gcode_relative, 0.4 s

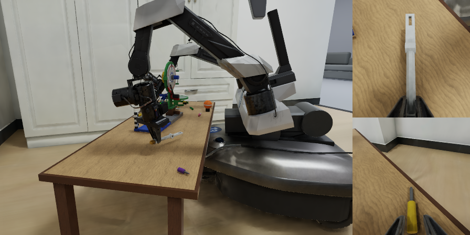R 510 -84 330, 43 55 -72, 79 -61 1, 25. L 295 356 336, -13 -21 -97, -86 51 1, 11. Camera 76 1048 600, 21 -95 -25, -98 -21 0

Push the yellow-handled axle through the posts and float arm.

T1 G91 G1 X4.8 Y5.8 Z-7.2 A0.0 B0.0 C0.0 S26.1
T2 G91 G1 X0.0 Y0.0 Z0.0 A0.0 B0.0 C0.0 S0.0
